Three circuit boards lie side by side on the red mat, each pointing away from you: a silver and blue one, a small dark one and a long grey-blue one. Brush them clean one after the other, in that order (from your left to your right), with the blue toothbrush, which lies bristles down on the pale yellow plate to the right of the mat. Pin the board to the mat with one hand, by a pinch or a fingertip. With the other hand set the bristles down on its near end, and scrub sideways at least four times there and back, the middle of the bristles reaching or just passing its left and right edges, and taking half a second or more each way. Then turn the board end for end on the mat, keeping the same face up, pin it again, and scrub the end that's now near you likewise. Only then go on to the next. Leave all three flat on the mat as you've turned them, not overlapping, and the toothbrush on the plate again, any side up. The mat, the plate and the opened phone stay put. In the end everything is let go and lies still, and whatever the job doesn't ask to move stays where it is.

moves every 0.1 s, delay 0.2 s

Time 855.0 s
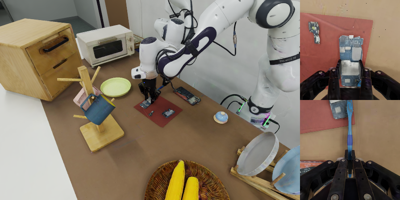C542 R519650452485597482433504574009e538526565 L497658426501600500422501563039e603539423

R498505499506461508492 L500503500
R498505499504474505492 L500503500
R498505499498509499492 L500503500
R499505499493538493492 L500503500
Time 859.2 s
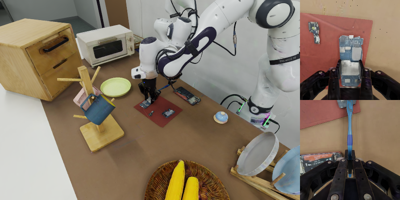C542 R529648453484596479446509584009e541526569 L497658425501600500422500563039e603539423

R502495509505488502492 L503483498500546500490
R501495507506486502492 L504485499500565500490
R501495507506484502492 L504486500500573500490
R501494505505485502492 L505486500500577500490
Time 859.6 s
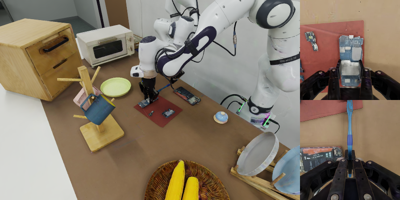C542 R530648454483597480439506579009e542526570 L496657425500600500448500585039e603539422

R501493504505487502492 L505487500500578500490
R501493504504491501492 L505487500500579499490
R501493504503494501492 L506488500500579499490
R501493503503496500492 L506489500500579499490
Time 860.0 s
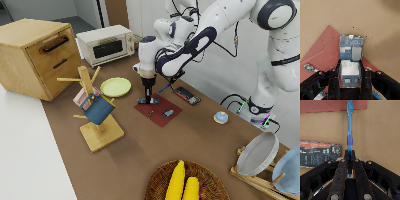C542 R530648455483597481430502572009e542526570 L496656425499600500523500597039e604539420

R500493503503497500492 L505490500500579499490
R500493503503497500492 L505492500499580499490
R500494502 L505493500499580499490
R501496502 L505494500499580499490
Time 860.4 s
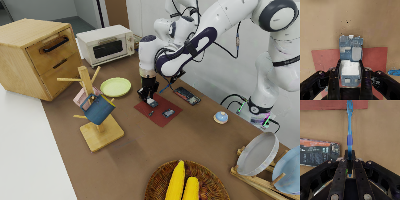C542 R530647455483597482428500570009e542526571 L496656425499600500586501551039e604539417

R502498501 L505494499499579499490
R500501499 L505494499499579499490
R497502497 L505494499499579499490
R491504492 L505497499499556499490e502500488
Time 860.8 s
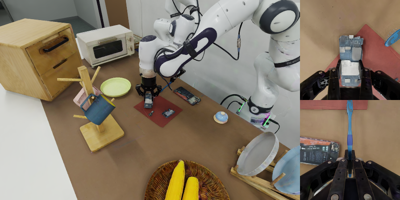C542 R530646456483597483427499569009e542526571 L496656425499600500596501473039e604539414

R486506488 L504501499499533499490e501501491
R488507488 L504500498499516499490
R487509487 L504501499500509499490
R486510486 L503500500500506499490
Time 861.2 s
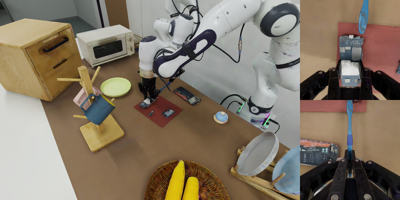C542 R528646455484597483428500569009e541526571 L496657425499600500576501435039e603539412

R486510485 L503499499499504500490
R488509486 L502498499499504500490
R489509487 L502499499499503500490
R490508487 L502500500499503500490
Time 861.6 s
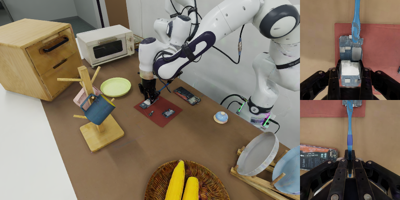C542 R525646453484597484428500569009e539526568 L496658425500600501574501433039e603540411

R489508487 L502501500499503500490
R490508488 L502502500499503500490
R491508488 L502503500
R491508489 L502504500
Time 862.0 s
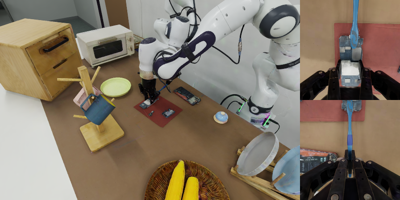C542 R523647451484597484428500569009e538526566 L496658425500600500574500432039e603540411

R493507490 L502504500
R494506491 L502504500
R495506491 L502504500
R496506492 L502504500
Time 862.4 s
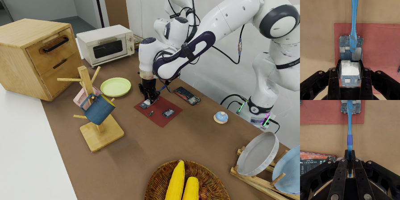C542 R522648450484598485428499569009e537526564 L496658425500600500574500432039e603540411

R497506493 L502504500
R499505495 L502504500
R501502497 L502504500
R502500499 L502504500
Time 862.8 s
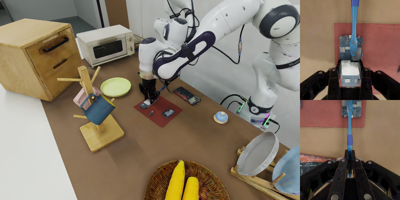C542 R520649449484597484427499568009e536526563 L496658425500600500574500432039e603540411

R502499500 L502504500
R501498501 L502504500
L502504500
R499499501 L502504500
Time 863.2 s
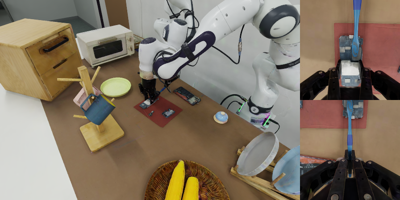C542 R521650448484597483427500568009e536527562 L496658425500600500574500432039e603540411

R499499502 L502504500
R499499502 L502504500
L502504500
L502504500
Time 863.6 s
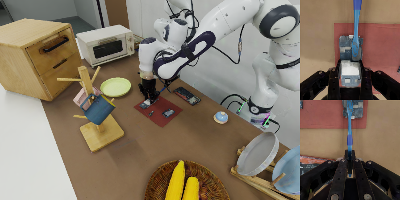C542 R521649448484597483428500569009e536527562 L496658425500600500574500432039e603540411

L502504500
L502504500
L502504500
L502504500
L502504500
R500500502 L502504500
L502504500
L502504500
L502504500
R498502502 L501503500
R496503502500498500492 L500503500
R496503502 L500503500
R497503500 L500503500
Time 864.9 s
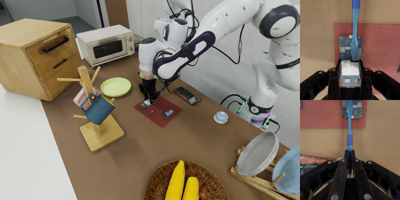C542 R520649449484597483428500569009e536526562 L496658425500600500574500432039e603540411

R498503499 L500503500
R498503498 L500503500
R498503498 L500503500
R498503498 L500503500
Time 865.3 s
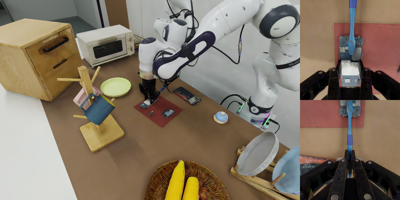C542 R520650449484597484428499569009e536526562 L496658425500600500574500432039e603540411

R498504497 L500503500
R498504497 L500503500
R498505497 L500503500
R499505496 L500503500
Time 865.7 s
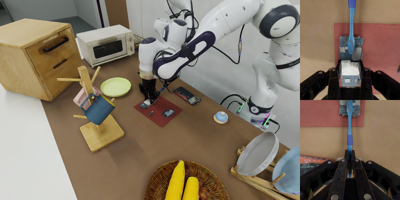C542 R520651450483597484427499569009e536526562 L496658425500600500574500432039e603540411

R499506496 L500503500
R499506496500498499492 L500503500
R499507496 L500503500
R500500500500500500492 L500500500500500500490
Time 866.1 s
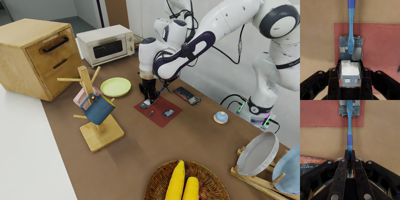C542 R520651450483597483427499568009e536526562 L496658425500600500574500432039e603540411

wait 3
R500500500502488502492 L500501500
R500500500504477504492 L500503500
R500500500506467505492 L500503500
R500500499507463506492 L500503500
R501500499505472504492 L500503500
R501501499503483503492 L500503500
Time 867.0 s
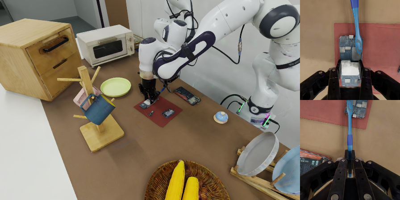C542 R520651450483597483412493548009e536526562 L496658425500600500574500432039e603540411

R500501499498513497492 L500503500
R500501499493539493492 L500503500
R500501499490559489492 L500503500
R500501499489566488492 L500503500
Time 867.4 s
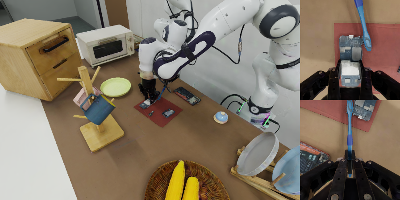C542 R520651450483597483414494551009e536526562 L496658425500600500574500432039e603540411

R500501499491551491492 L500503500
R500501499494530495492 L500503500
R500500499497514497492 L500503500
R500500499502484503492 L500503500
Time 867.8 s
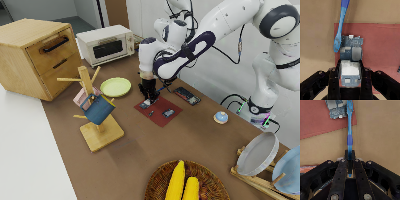C542 R520651450483597484453507588009e536526562 L496658425500600500574500432039e603540411

R500500499507458507492 L500503500
R500500499510439510492 L500503500
R501500499512432511492 L500503500
R501501498509447508492 L500503500
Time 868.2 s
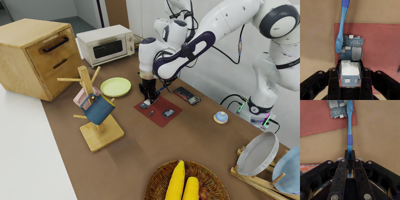C542 R520651450482597484431500572009e536526562 L496658425500600500574500432039e603540411

R501501498506468505492 L500503500
R501501498503484502492 L500503500
R501501498498514497492 L500503500
R500501498493539492492 L500503500
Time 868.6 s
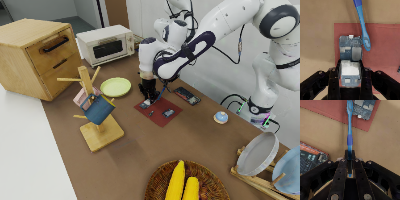C542 R520651450482597483408490539009e536526562 L496658425500600500574500432039e603540411

R500501498490558489492 L500503500
R500501498488565488492 L500503500
R500501498491550491492 L500503500
R500501498494530494492 L500503500
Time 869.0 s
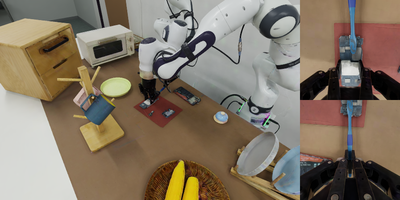C542 R520651450483597483436502577009e536526562 L496658425500600500574500432039e603540411

R500501498497514497492 L500503500
R500501498502484502492 L500503500
R501501498507458507492 L500503500
R501501498510439510492 L500503500
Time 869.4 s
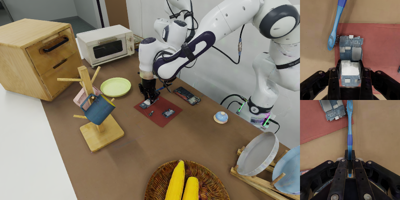C542 R520651450483597484454507589009e536526562 L496658425500600500574500432039e603540411

R501501498512432511492 L500503500
R501501498509448508492 L500503500
R501501498506468505492 L500503500
R501502497503483502492 L500503500
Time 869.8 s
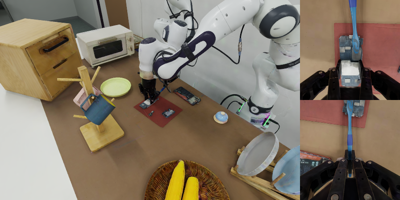C542 R520651450482597483412492548009e536526562 L496658425500600500574500432039e603540411

R501502497498513497492 L500503500
R500502497493539492492 L500503500
R500502497489559489492 L500503500
R500502498488565488492 L500503500
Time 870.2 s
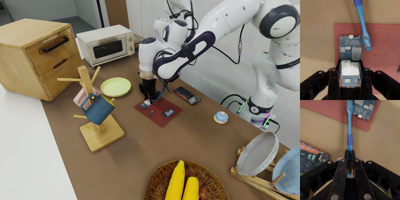C542 R520651450482597483414493551009e536526562 L496658425500600500574500432039e603540411

R500502498491550490492 L500503500
R500502498494530494492 L500503500
R500501497497515497492 L500503500
R501501497502484502492 L500503500
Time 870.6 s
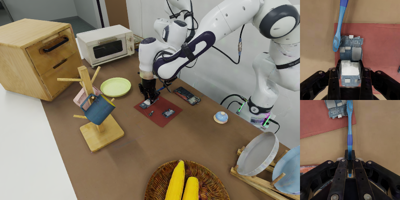C542 R520652451483597484452506588009e536526562 L496658425500600500574500432039e603540411

R501501497507458506492 L500503500
R501501497510439510492 L500503500
R501502497512431511492 L500503500
R501502497509447508492 L500503500
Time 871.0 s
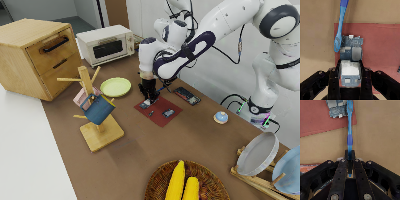C542 R520652451482597484432500573009e536526562 L496658425500600500574500432039e603540411

R501502496505467505492 L500503500
R501502496503483502492 L500503500
R501502496497513497492 L500503500
R500502496493539492492 L500503500
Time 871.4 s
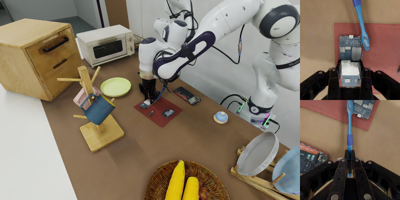C542 R520651451482597483408490539009e536526562 L496658425500600500574500432039e603540411

R500502496489558489492 L500503500
R500502496488565488492 L500503500
R500502497491550490492 L500503500
R501502497494530494492 L500503500
